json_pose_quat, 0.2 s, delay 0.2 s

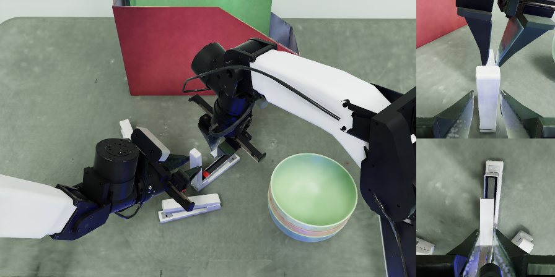R 339 -13 86, 7 17 -98, -70 -69 -17, 12. L 303 35 86, 61 -67 -42, -74 -68 0, 27. Camera -111 -6 691, 62 1 -78, 2 -100 0
{"right": {"position": [0.339, -0.013, 0.086], "rotation": [0.093, -0.920, 0.381, -0.002], "gripper": 0.012}, "left": {"position": [0.303, 0.035, 0.086], "rotation": [0.217, 0.773, -0.338, 0.491], "gripper": 0.027}}

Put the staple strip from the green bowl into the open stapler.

{"right": {"position": [0.345, -0.012, 0.068], "rotation": [0.098, -0.907, 0.409, -0.007], "gripper": 0.000}, "left": {"gripper": 0.025}}
